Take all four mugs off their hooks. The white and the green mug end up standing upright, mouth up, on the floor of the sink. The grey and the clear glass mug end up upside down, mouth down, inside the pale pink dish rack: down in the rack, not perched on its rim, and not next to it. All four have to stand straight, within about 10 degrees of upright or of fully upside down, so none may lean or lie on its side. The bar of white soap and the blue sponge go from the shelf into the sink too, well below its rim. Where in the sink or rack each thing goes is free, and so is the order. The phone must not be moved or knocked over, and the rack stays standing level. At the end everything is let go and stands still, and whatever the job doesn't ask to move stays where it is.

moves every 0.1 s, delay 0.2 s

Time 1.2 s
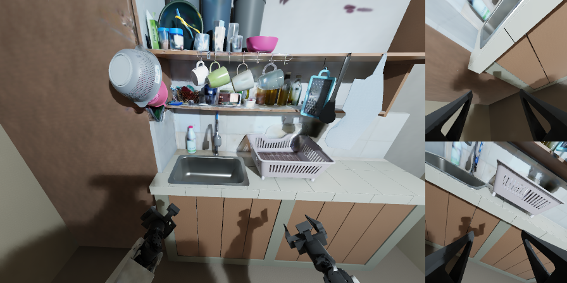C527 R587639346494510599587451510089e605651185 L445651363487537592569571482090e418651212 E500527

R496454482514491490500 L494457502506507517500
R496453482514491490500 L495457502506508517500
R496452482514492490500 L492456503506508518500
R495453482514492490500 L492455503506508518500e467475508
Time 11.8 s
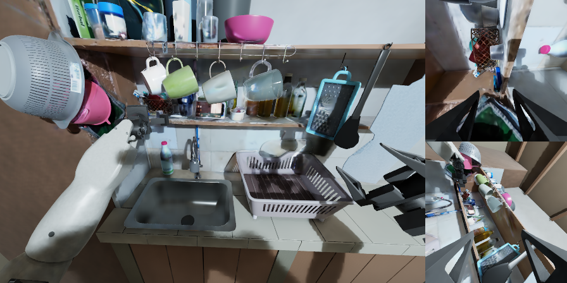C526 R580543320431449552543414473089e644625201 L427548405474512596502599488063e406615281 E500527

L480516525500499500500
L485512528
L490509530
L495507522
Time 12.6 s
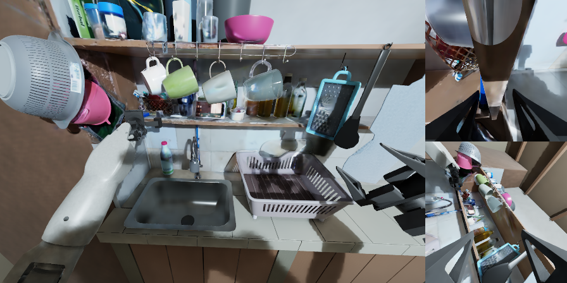C526 R580543320431449552543414473089e644625201 L414556422472509596502600491063e410615283 E500527

L503509500
L504504494
L506503488
L507505485
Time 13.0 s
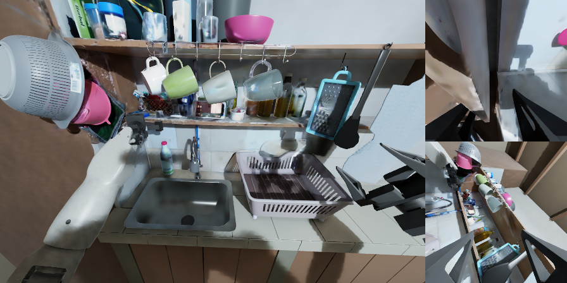C526 R580543320431449552543414473089e644625201 L415560422472509596502600492063e410617282 E500527

L506505484
L505506484
L505506484
L503505491
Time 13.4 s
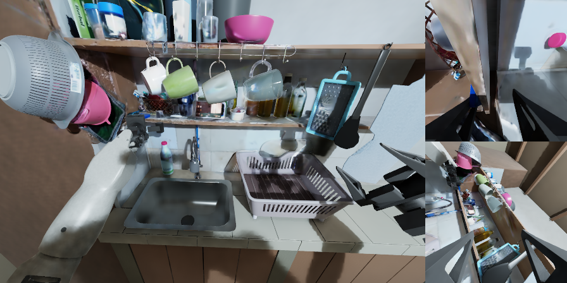C526 R580543320431449552543414473089e644625201 L417560417473509596502600492063e409619279 E500527

L502505496
L501495498
L501486497
L502483493501500500482
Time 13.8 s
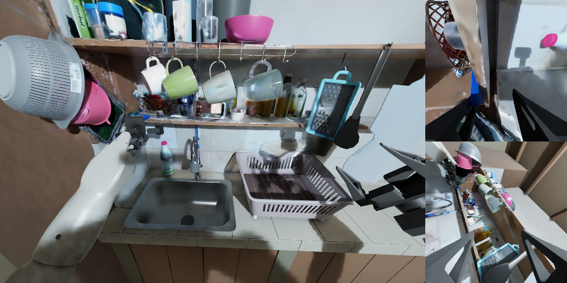C526 R580543320431449552543414473089e644625201 L418560413473509596502600491063e408620277 E500527

L504483489503500501482
L503487492502500501477e493495499
L501490498501500501488e494493502
L497494504500499501486
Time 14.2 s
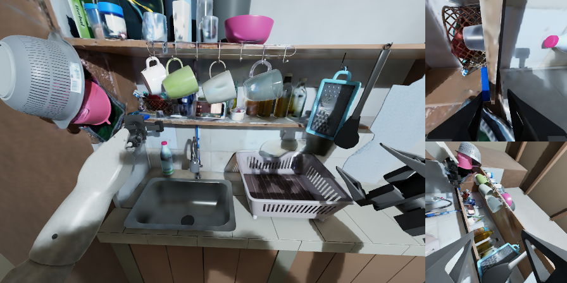C526 R580543320431449552543414473089e644625201 L419555411473508596502600492041e407618278 E500527

L498495507500500500494
L499496505500500500472
L501498502500500500476
L502499500500500500490
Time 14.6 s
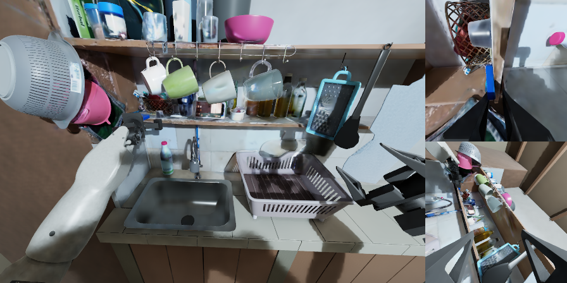C526 R580543320431449552543414473089e644625201 L418553411472508596501600492018e406617278 E500527

L502503500
L503502501
L503502501
L505495494
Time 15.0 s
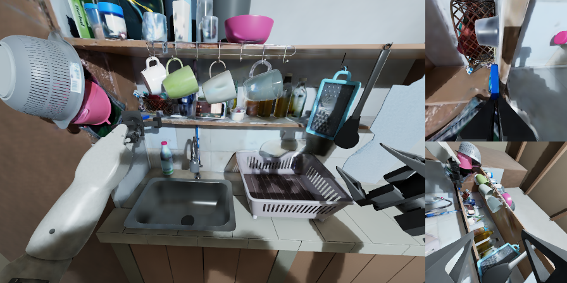C526 R580543320431449552543414473089e644625201 L418552412472507596501600493003e406616279 E500527

L508487488
L512486483
L513490482
L511493484
L506494489
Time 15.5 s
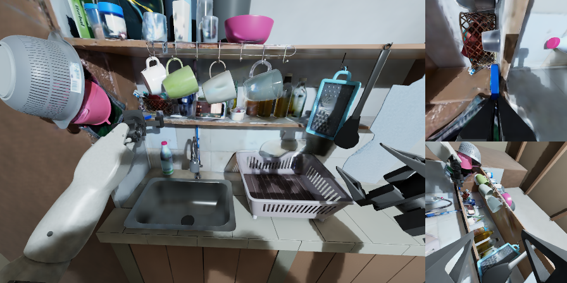C526 R580543320431449552543414473089e644625201 L422550408473509596502600491003e405616279 E500527

L505498492
L504498492
L505497492
L503496492
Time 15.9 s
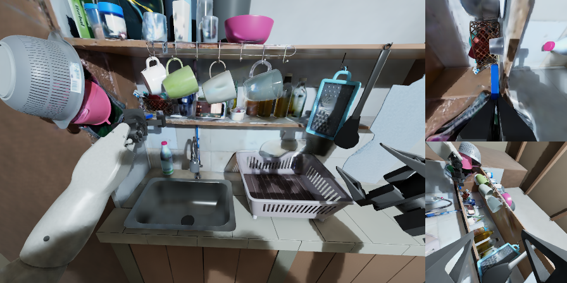C526 R580543320431449552543414473089e644625201 L425548403473509596502600492003e404616278 E500527

L503497493
L503497493e504504499
L503498494e505505499
L503499496
